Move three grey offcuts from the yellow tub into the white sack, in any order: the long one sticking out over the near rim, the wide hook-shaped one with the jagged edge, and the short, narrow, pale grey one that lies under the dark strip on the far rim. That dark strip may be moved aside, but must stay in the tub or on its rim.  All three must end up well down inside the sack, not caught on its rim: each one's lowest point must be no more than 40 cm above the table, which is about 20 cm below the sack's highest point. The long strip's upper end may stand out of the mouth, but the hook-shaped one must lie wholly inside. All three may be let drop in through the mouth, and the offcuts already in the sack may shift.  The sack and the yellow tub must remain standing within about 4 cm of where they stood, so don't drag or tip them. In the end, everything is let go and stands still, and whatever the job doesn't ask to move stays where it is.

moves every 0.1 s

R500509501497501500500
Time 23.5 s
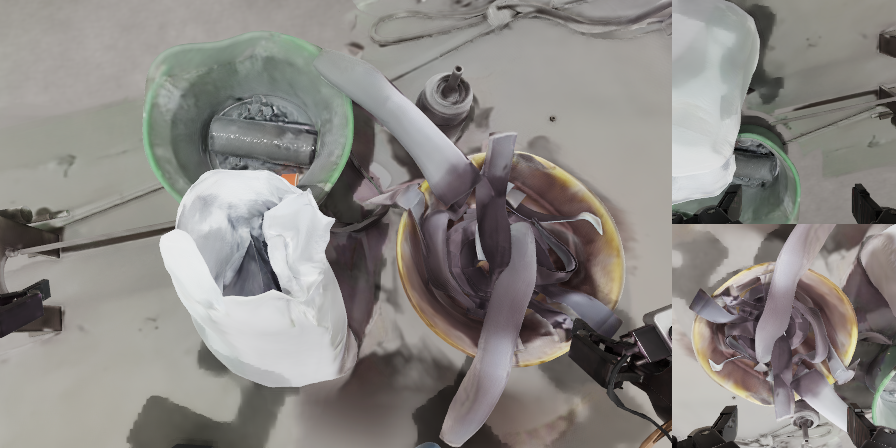C576 R576628249502588547400498509087 L392629262500589546400498505087

R499517502494502500500
R499537505487505500500
R499554508481507499500
R498575511473510499500
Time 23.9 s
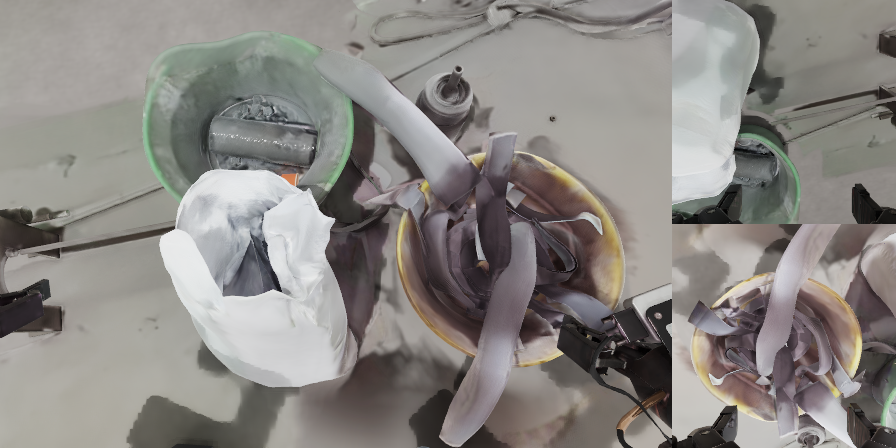C576 R576636250503592538401499512087 L392629262500589546400498505087

R497591513467512499500
R497603514464514498500
R496610514462514498500
R497614510464513498500
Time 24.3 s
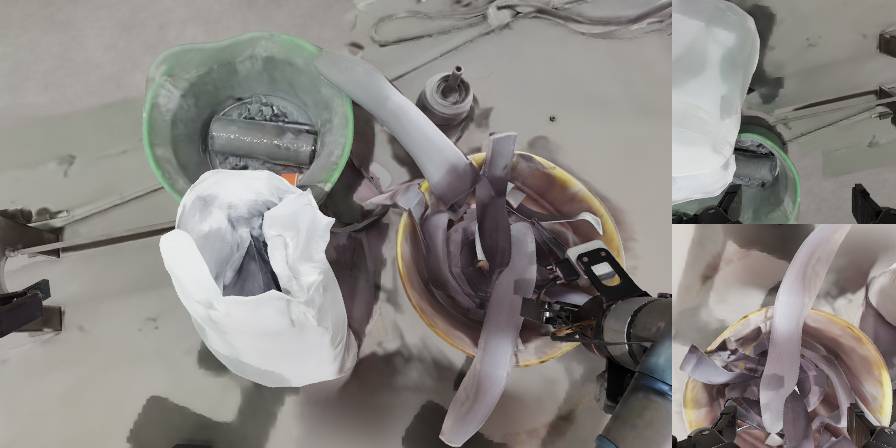C576 R576659253506599510403504523087 L392629262500589546400498505087

R498615507467512498500
R500610501474509498500
R501604496479507498500
R502590493486505499500
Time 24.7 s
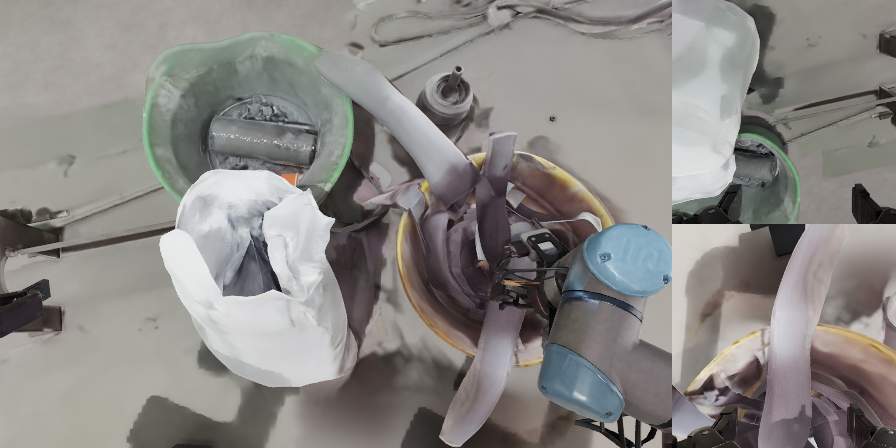C576 R576686254507599486405511529087 L392629262500589546400498505087

R502577491491503499500
R502558491495502500500
R502544492
R501528495
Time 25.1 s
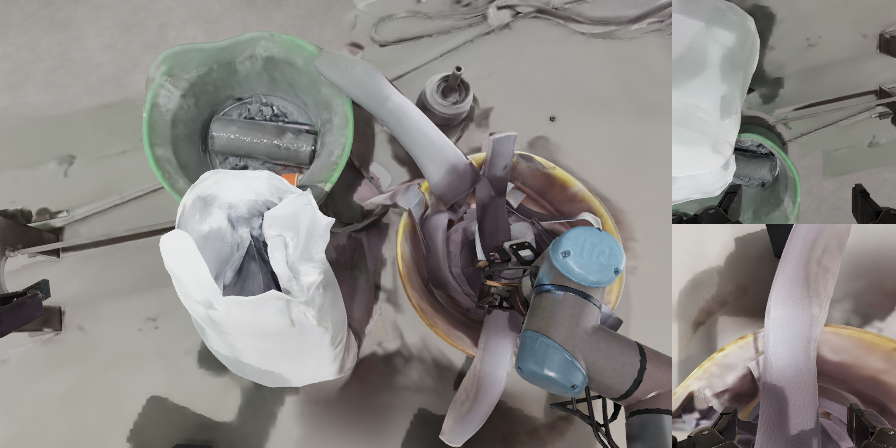C576 R576701252507598480406513530087 L392629262500589546400498505087

R501517497
R501509498
R501504499
R501502499
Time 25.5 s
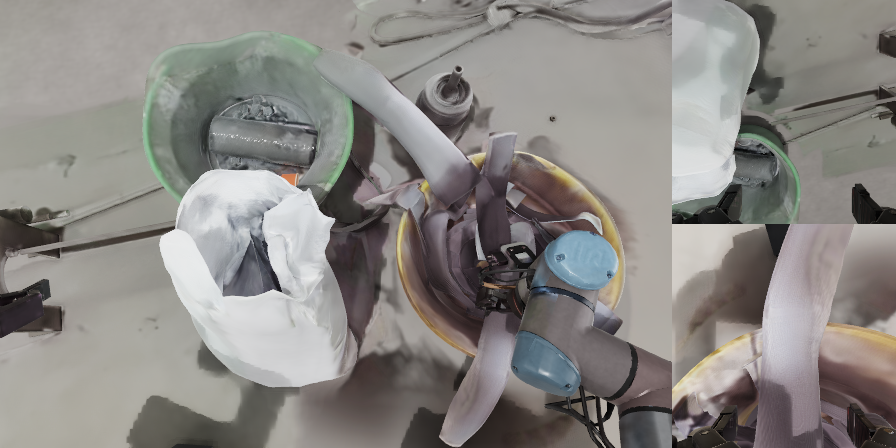C576 R576704252507598480406513531087 L392629262500589546400498505087

hold
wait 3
R500508499
R501517498
R502533495
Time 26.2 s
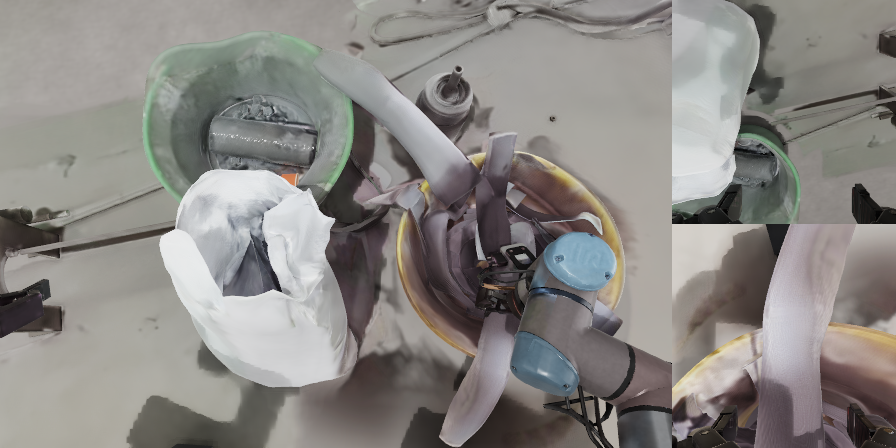C576 R577705251507598479406513531087 L392629262500589546400498505087

R503546493499499500500
R503549491
R503548491
R502539492
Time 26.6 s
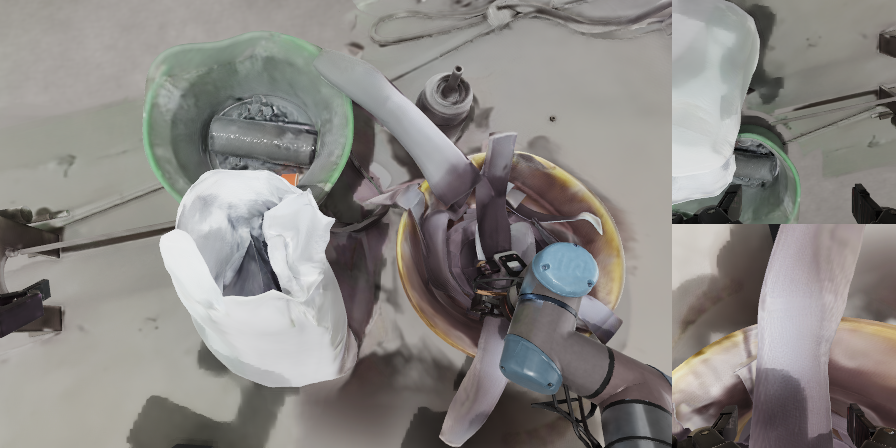C576 R577717250507597479406514530087 L392629262500589546400498505087

R502532493
R501521495
R501513497
R500507498
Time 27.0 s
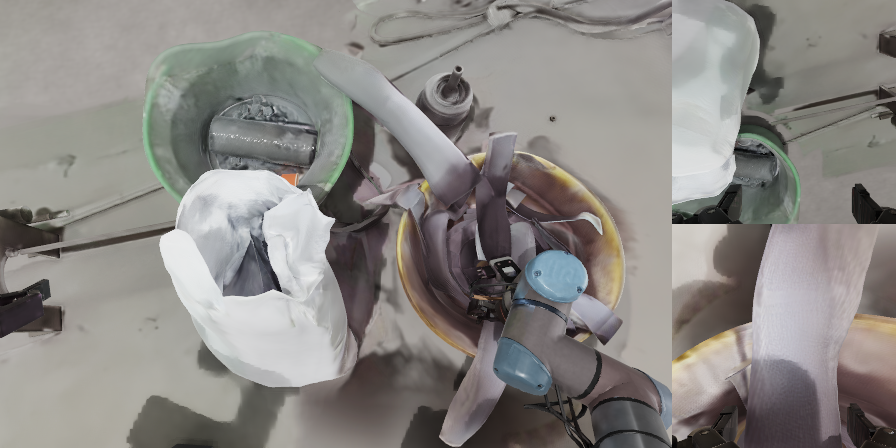C576 R578723248507597479405514530087 L392629262500589546400498505087

R500503499
hold
hold
hold
hold
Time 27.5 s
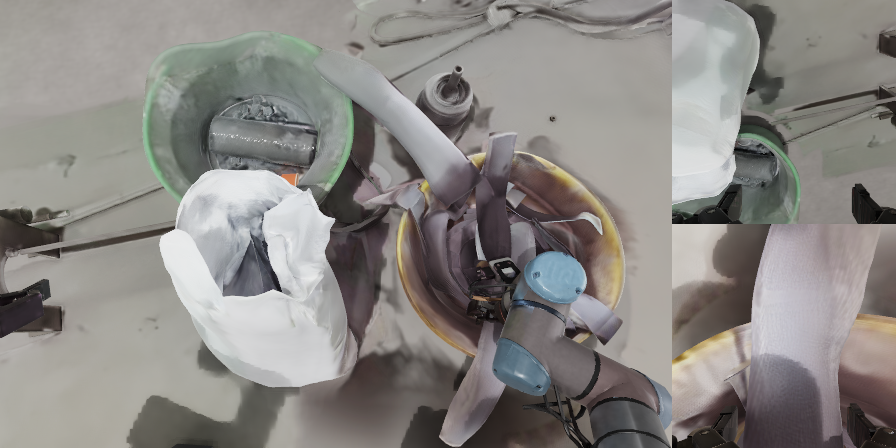C576 R578724248507597479405514530087 L392629262500589546400498505087

R500500501500500500460
R500500501500500500460
R500500500500500500460
hold
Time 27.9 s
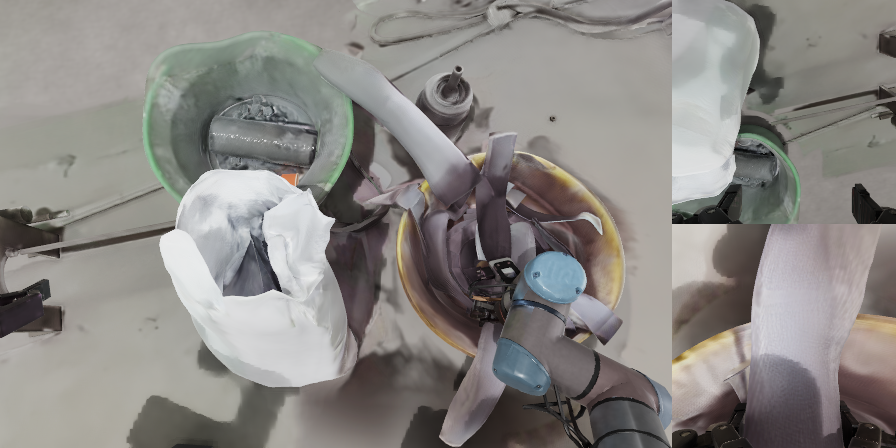C576 R578724248507597479405514530071 L392629262500589546400498505087

R500499501500500500460
R500499501500500500460
R500499501500500500460
R500491500500500500460
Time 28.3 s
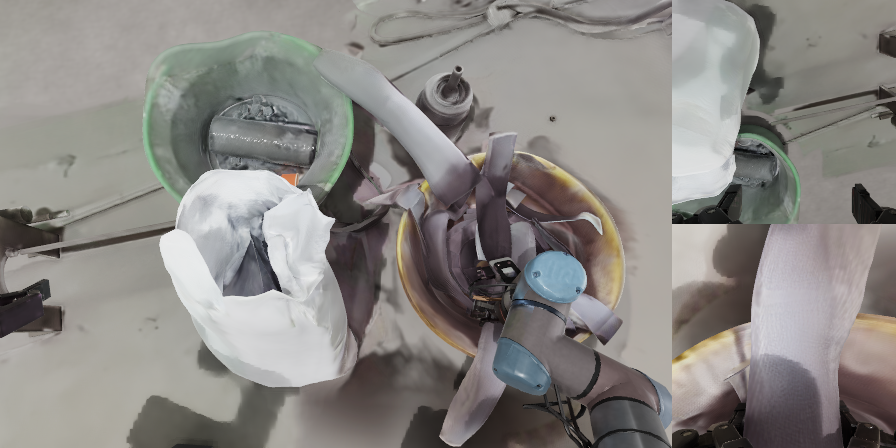C576 R578724248507597478405514530070 L392629262500589546400498505087

R500482500
R498462501
R497445503502500500490
R488425510505497500490
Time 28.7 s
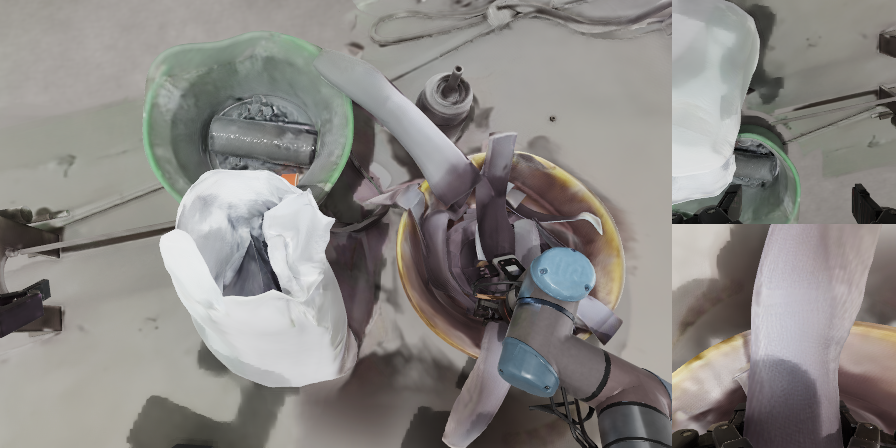C576 R578716248507597479405514529070 L392629262500589546400498505087

R480411517508495500490
R466406528512492501490
R455406537516489501490
R446409544519486501490
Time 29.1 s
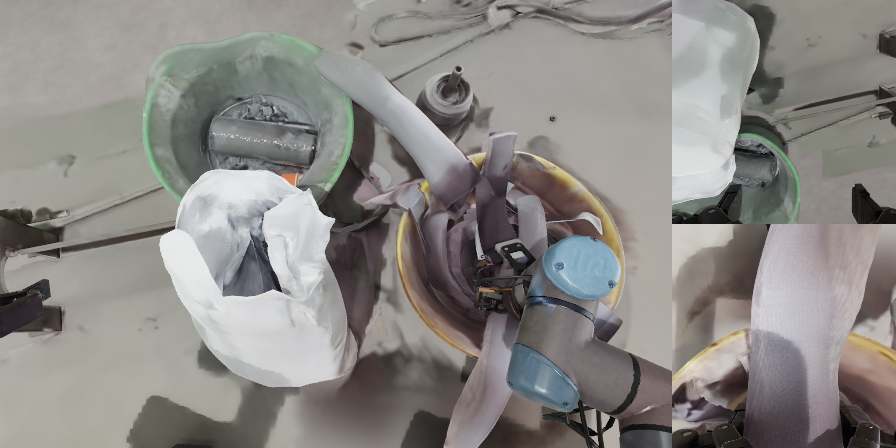C576 R572698253508599486404511526070 L392629262500589546400498505087

R440411549521485501490
R436413552522484501490
R434414553523483501490
R433415554523483501490
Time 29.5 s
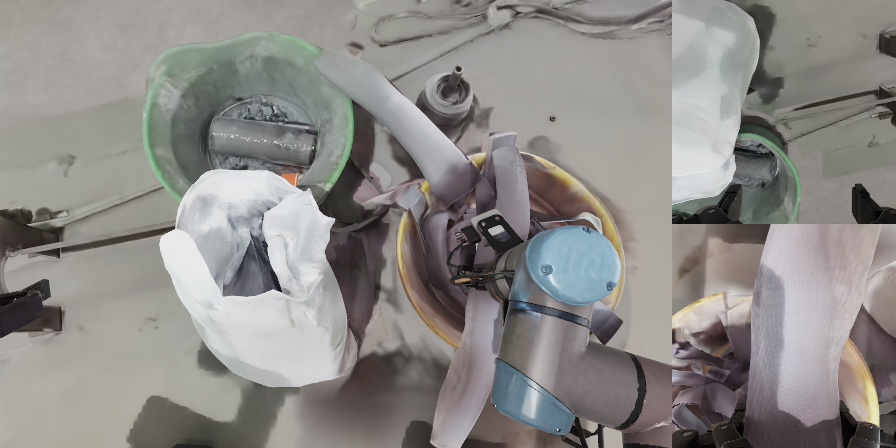C576 R558677265508600504401507515070 L392629262500589546400498505087

R432415555524483502490
R432414555524483502490
R432414555524483502490
R432414555524483501490
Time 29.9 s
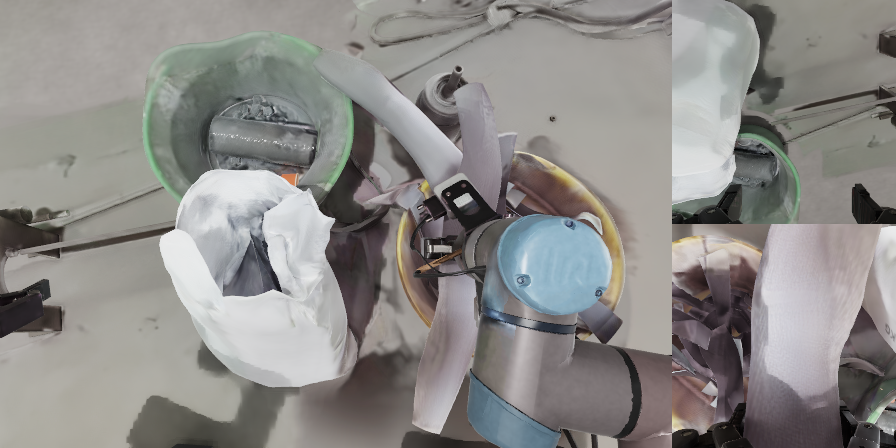C576 R540654280504596527400504501070 L392629262500589546400498505087

R432414555524483501490
R432415555523483501490
R432415555523483501490
R432415555523483502490
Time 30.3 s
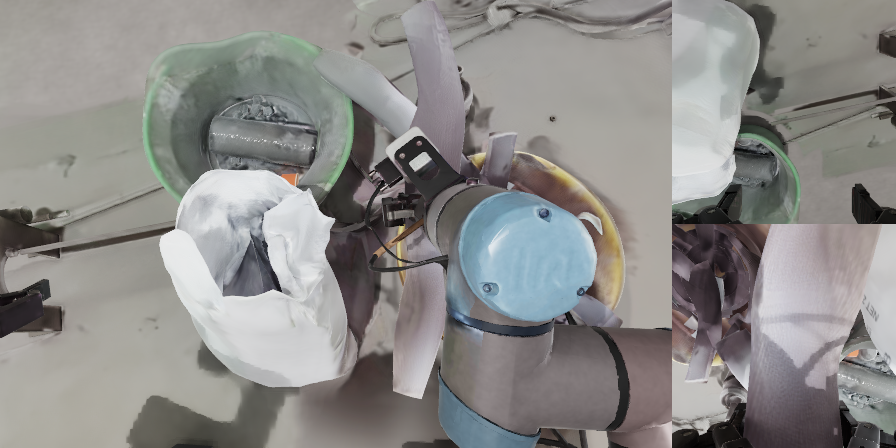C576 R524634294498589545401504488070 L392629262500589546400498505087

R432415555523483502490
R429417555523483502490
R427418554523483501490
R421424553522484501490
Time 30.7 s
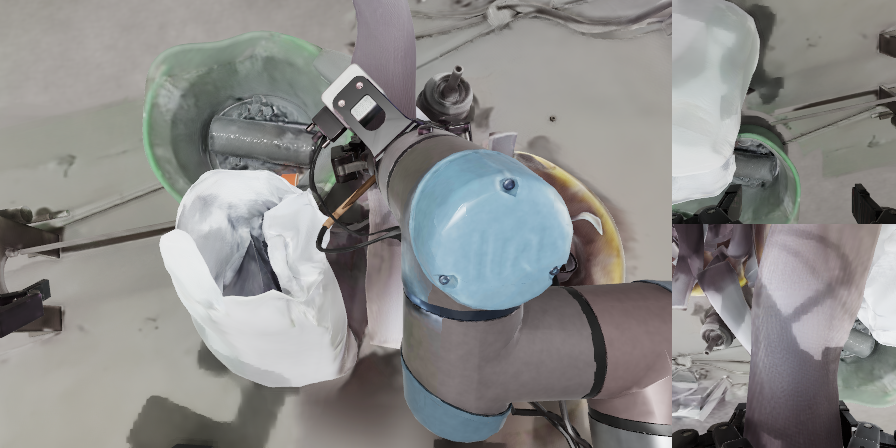C576 R510616306491580559403506476070 L392629262500589546400498505087

R416429551522484502490
R409438548520485502490
R403445545519486502490
R396456540516487502490
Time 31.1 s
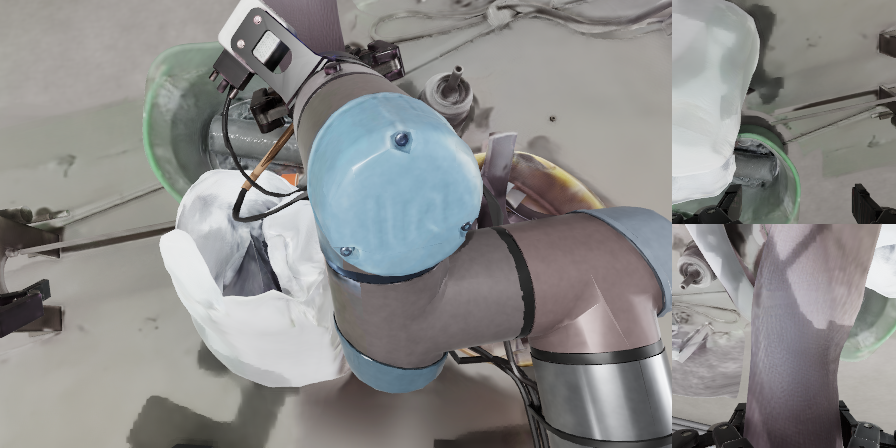C576 R489600318481569570407510465070 L392629262500589546400498505087

R392465537515489502490
R389477532512490503490
R388485528510491503490
R397500519508493503490
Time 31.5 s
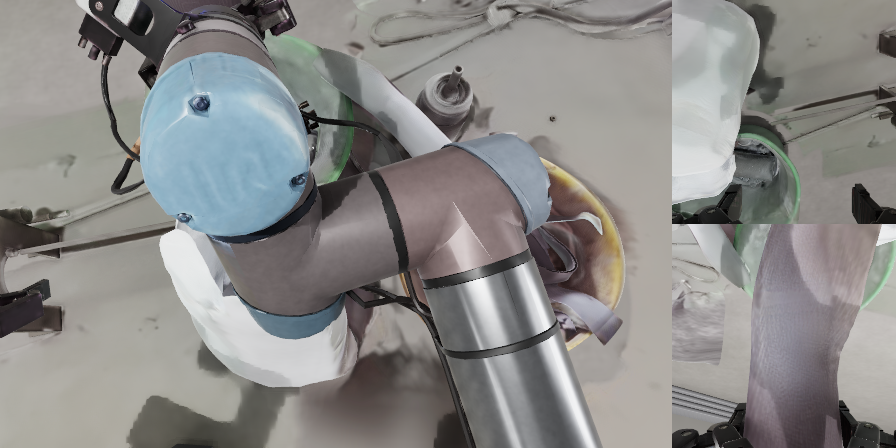C576 R460591328472559576410513457070 L392629262500589546400498505087

R407511512506494502490
R430530499505495502490
R449545488504496501490
R472557478503498501490
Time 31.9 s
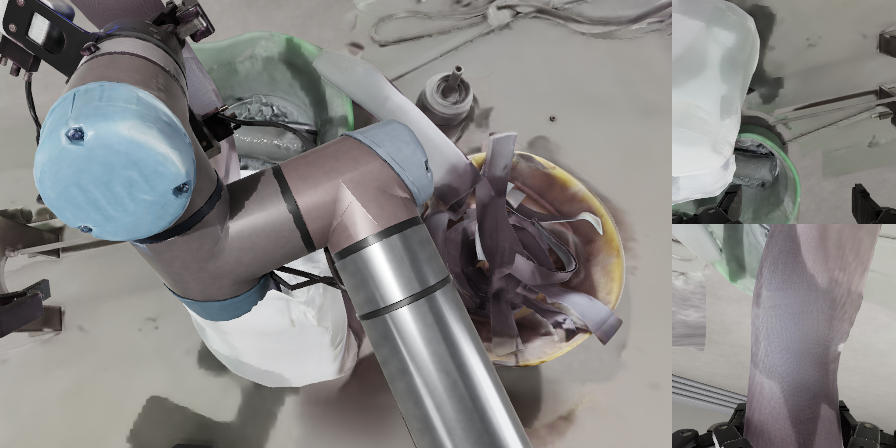C576 R442597328468555577412514454070 L392629262500589546400498505087

R489567471
R500564469
R506558469
R507547475
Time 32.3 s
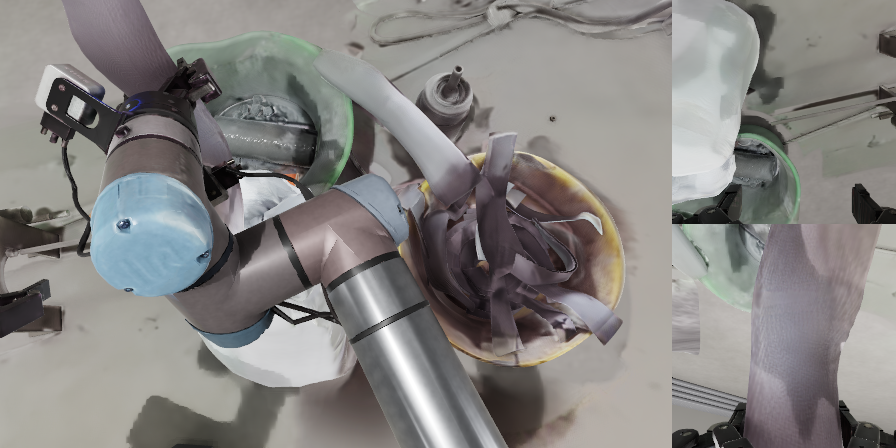C576 R440613322468555577412514454070 L392629262500589546400498505087

R506536480
R505523486
R503513491
R502506495
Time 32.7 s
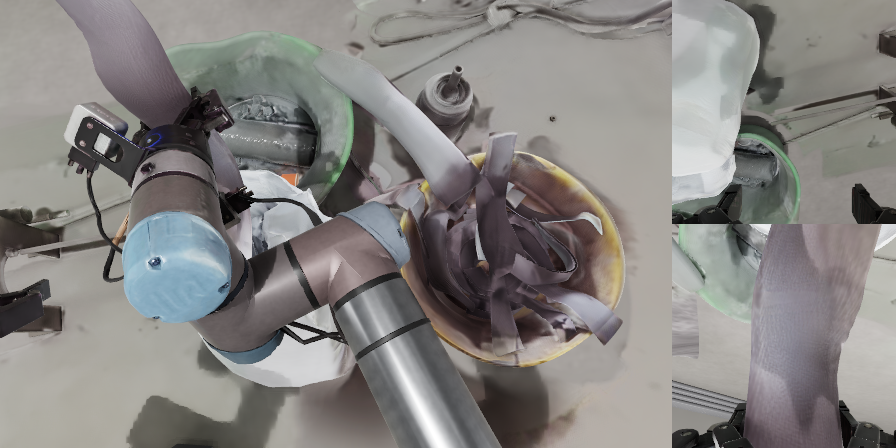C576 R441620318468555577412514454070 L392629262500589546400498505087

R501502497
hold
hold
hold
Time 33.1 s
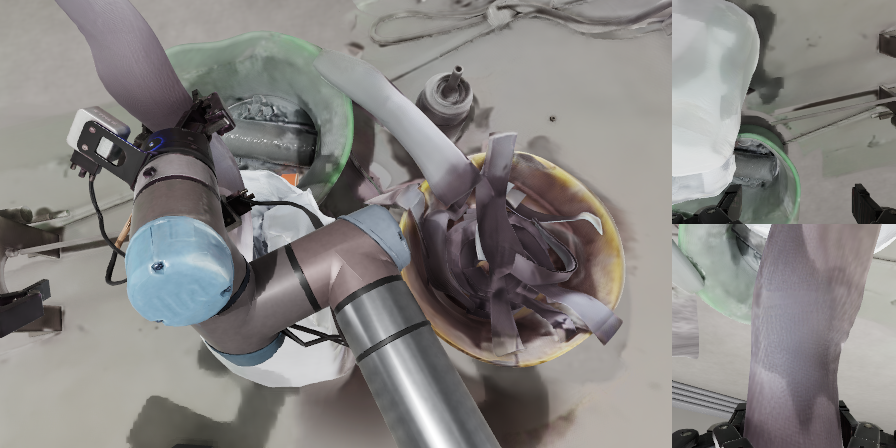C576 R441620318468554577412514454070 L392629262500589546400498505087

hold
hold
R500500500500500500517
R500500500500500500517
R500500500499500500517
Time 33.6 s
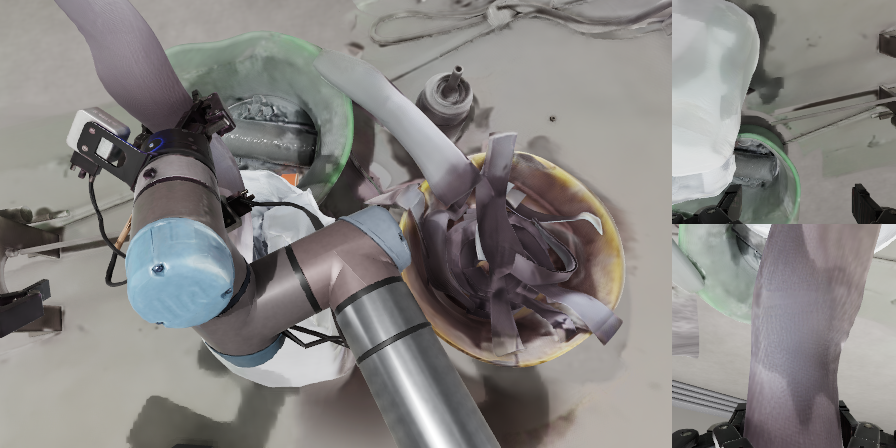C576 R441620318468554578412514454071 L392629262500589546400498505087

R500500500499500500517
R500500500499500500515
hold
hold
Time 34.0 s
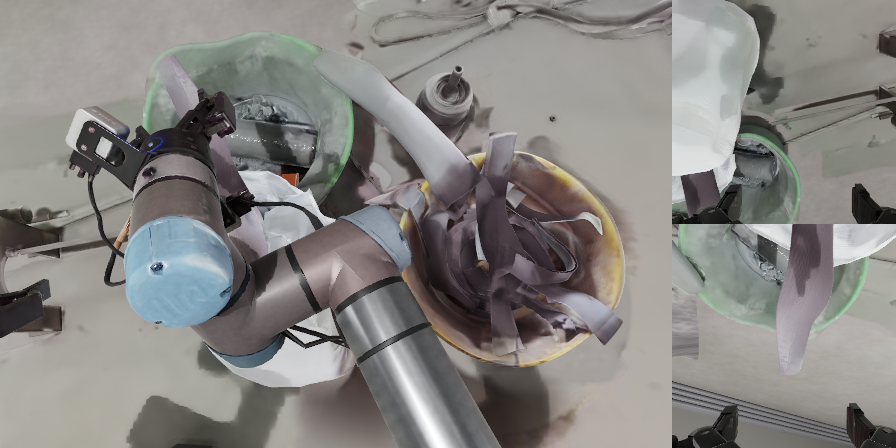C576 R441620317468555577412513454087 L392629262500589546400498505087

hold
hold
hold
R503493500500500500460
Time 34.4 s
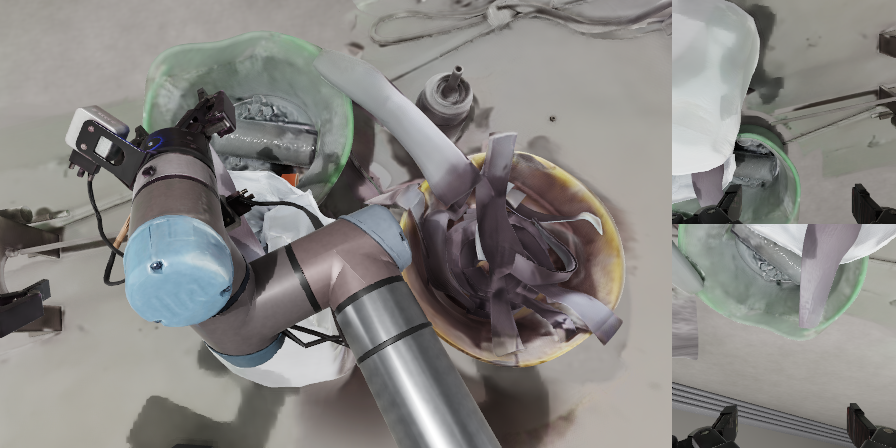C576 R441620317467555577412513454087 L392629262500589546400498505087

R505485499500500500460
R520477495498500498460
R534470490497501497490
R558478482493502495470
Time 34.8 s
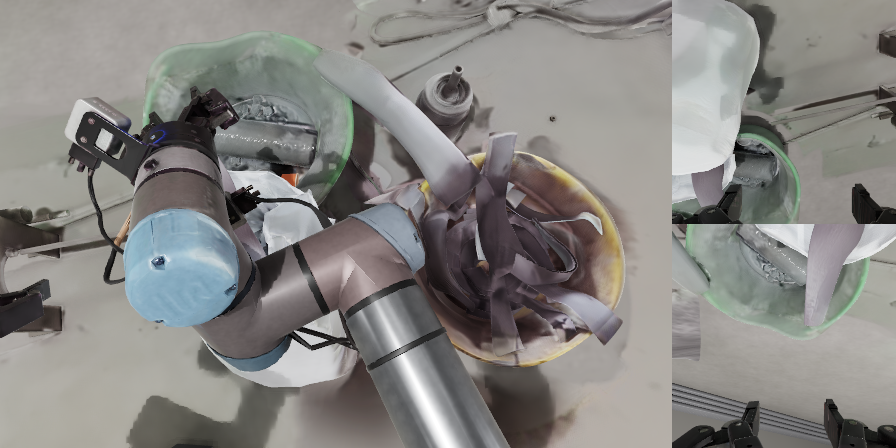C576 R445615317468556576412514454051 L392629262500589546400498505087

R577487475490502493486
R592499469488503491494
R602509465486503490494
R606516464486504490500
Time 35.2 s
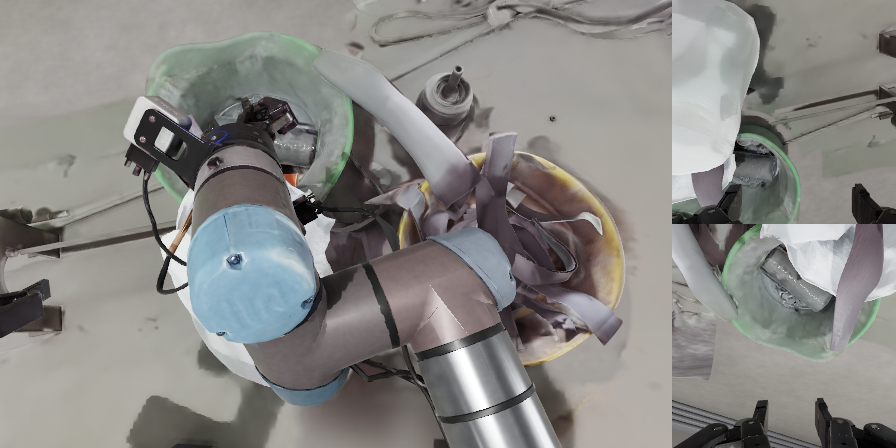C576 R466613310474565571412515454041 L392629262500589546400498505087

R609522464485504490500
R609527466485504490500
R609531467484504490500
R609536469484504490500
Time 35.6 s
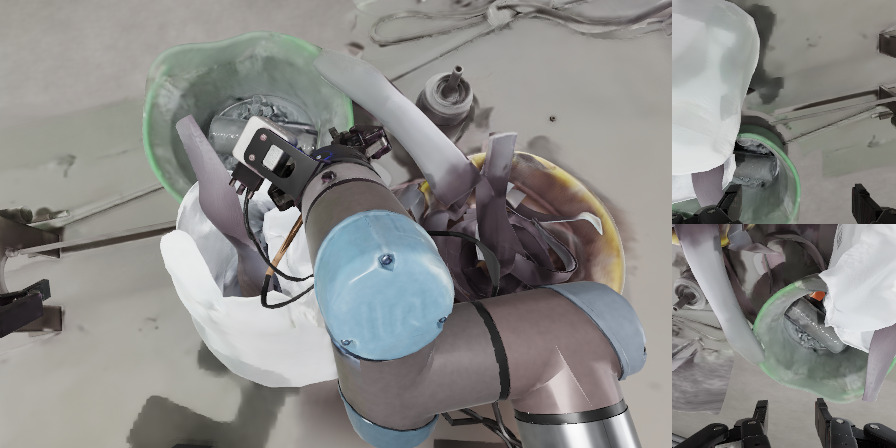C576 R493619303483575563412517456041 L392629262500589546400498505087

R608539471484504490500
R607544473484504490500
R606548475484504489500
R604552478485504489500
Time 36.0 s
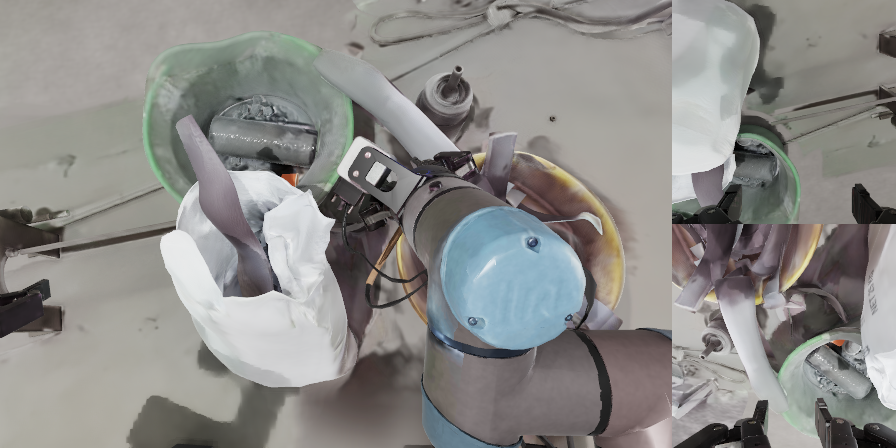C576 R519629297492584553412519456041 L392629262500589546400498505087

R603556480485503490500
R601560483485503490500
R600563485485503490500
R598566487485504490500
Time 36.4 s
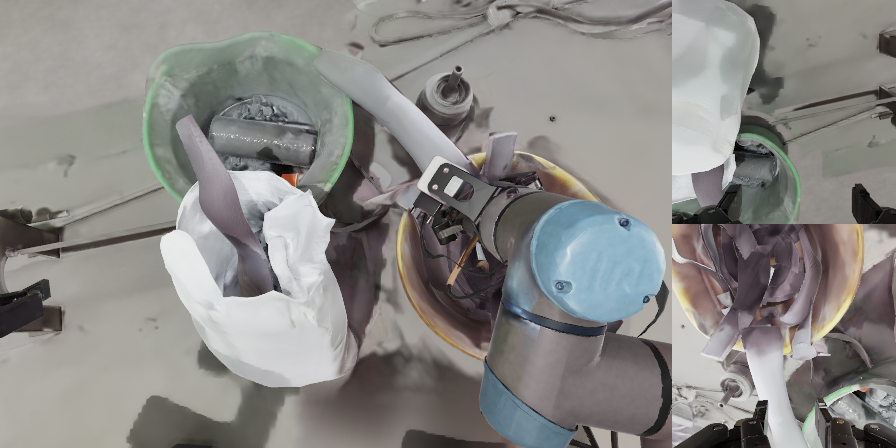C576 R543643293501590543413521456041 L392629262500589546400498505087

R596570488485504490500
R595572489484504490500
R595572490485504490500
R595573491485504490500
